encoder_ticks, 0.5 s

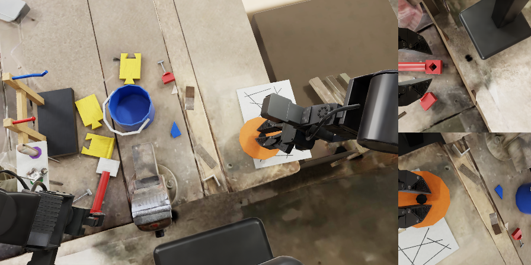R joints -81 -77 83 -135 -76 61 7, 358 -191 78, 22 37 -91, 87 -50 1, 19. L joints -120 71 -131 -124 -41 -60 -49, 279 276 54, 3 -2 -100, 46 89 -1, 43. Camera 206 16 890, 24 -6 -97, -26 -97 0
1130,1170,2991,516,1180,2738,2129,19,682,2859,562,634,1585,1370,1488,43

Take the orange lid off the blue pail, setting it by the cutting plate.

1162,1100,3023,494,1269,2679,2185,0,682,2859,562,634,1585,1370,1488,42
